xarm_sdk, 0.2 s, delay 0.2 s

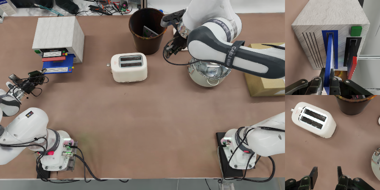R 362 -120 381, 6 20 -98, 52 -85 -14, 41. L 439 648 98, 81 -58 -6, 5 -3 100, 9. Camera -94 17 1061, 35 0 -94, -1 -100 -1
right.set_servo_cartesian([362.5, -120.1, 381.5, -172.1, -8.9, 30.2])
right.set_gripper_position(409)
left.set_servo_cartesian([438.9, 648.1, 97.8, 93.4, 0.5, 54.2])
left.set_gripper_position(94)

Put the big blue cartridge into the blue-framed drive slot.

right.set_servo_cartesian([362.5, -120.2, 381.4, -172.1, -8.9, 30.1])
right.set_gripper_position(400)
left.set_servo_cartesian([467.1, 650.3, 93.8, 92.2, 0.9, 56.1])
left.set_gripper_position(0)
